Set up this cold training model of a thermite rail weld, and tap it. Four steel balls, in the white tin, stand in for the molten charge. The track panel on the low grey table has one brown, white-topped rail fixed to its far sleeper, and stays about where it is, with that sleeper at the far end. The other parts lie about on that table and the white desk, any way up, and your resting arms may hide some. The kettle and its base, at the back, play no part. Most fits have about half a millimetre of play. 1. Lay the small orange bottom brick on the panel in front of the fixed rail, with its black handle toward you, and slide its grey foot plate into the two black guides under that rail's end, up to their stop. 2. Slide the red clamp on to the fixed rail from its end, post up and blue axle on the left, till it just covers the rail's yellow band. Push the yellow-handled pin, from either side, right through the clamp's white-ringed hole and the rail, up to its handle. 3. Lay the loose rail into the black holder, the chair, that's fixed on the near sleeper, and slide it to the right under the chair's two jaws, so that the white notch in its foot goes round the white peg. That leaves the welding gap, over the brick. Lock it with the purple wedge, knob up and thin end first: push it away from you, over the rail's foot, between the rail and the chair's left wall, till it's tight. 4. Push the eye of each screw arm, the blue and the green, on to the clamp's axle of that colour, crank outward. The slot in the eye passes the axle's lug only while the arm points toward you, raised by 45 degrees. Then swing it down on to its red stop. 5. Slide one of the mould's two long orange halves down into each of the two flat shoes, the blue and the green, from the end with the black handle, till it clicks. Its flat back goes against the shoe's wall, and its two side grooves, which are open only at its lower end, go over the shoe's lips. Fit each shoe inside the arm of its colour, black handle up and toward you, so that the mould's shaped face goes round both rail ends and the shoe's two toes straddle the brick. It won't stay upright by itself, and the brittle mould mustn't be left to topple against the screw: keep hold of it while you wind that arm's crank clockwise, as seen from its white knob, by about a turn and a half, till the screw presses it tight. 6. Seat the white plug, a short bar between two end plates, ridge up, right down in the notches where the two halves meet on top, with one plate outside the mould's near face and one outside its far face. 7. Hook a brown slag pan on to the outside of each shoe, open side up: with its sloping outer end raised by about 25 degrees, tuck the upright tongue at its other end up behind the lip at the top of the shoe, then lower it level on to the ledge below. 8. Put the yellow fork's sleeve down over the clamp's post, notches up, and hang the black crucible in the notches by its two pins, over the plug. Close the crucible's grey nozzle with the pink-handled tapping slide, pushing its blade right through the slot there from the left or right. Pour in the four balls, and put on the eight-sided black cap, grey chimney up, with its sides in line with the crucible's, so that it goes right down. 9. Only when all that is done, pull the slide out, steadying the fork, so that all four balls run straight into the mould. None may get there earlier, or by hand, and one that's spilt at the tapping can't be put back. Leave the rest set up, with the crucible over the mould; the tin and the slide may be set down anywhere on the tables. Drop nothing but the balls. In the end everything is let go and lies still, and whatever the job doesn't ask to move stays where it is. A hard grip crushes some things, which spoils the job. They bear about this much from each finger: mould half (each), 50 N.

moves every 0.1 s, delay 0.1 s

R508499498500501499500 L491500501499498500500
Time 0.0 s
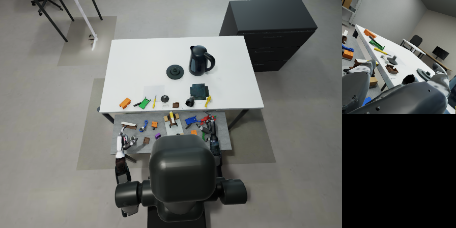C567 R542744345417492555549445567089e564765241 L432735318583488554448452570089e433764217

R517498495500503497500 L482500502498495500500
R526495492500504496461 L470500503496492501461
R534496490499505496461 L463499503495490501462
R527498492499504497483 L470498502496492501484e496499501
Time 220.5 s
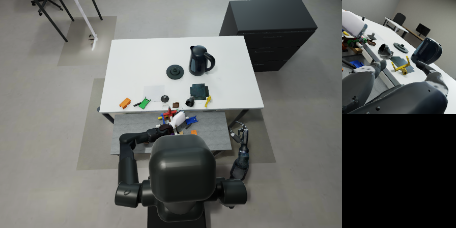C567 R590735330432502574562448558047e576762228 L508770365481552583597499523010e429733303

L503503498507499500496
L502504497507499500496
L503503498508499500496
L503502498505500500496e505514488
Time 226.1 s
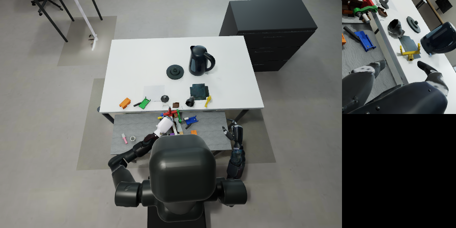C567 R580742335444537574537431562053e576762230 L487760351492558581587464535019e412750272

R482505505501498482500e513496497 L469491494495495483528
R483507503501497481500 L469489495496495483516e492508467
R485508502501496481500 L469489494496495483505e496510465
R485511501500496482500 L469491493495495482500
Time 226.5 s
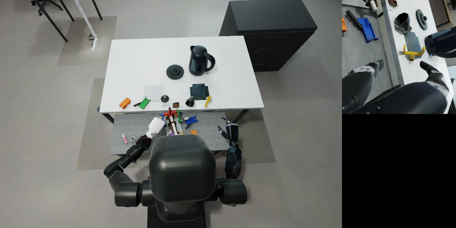C567 R573744337452546575520423561057e578762230 L477756349501563578576449540043e408752263

R485511501500496482500e520493496 L471492492495496482500
R486512500501496482500e525491495 L470491493496496483500
R488514498501496481500 L468491493497496483500e496503472
R489514497501496481500 L468491493497496483500e498504472
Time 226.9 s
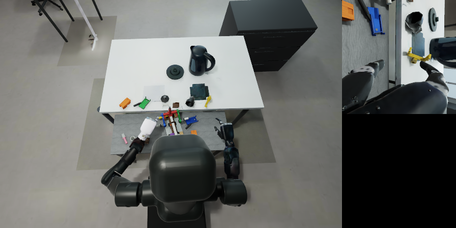C567 R566748337463556574494419558057e584760229 L466751346517565574556432547044e405753251

R488514496501496482500e520491496 L470493492496496482500
R487514495502495483500e524489496 L471494490496497483500
R489515494502495481500 L471493490497497483500
R490515493502495481500 L470494489497497483500
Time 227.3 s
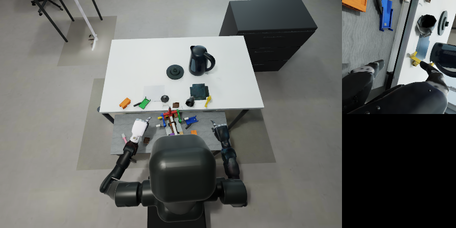C567 R561753336474561575470421554057e590757228 L455747342531562572535422552044e404754242

R488515492502495483500e517491498 L471495489496497483500
R487515491503494483500e520490498 L471496488496497484500
R488515490503493482500 L471495488497497484500
R489515490503493483500 L472496488496497483500
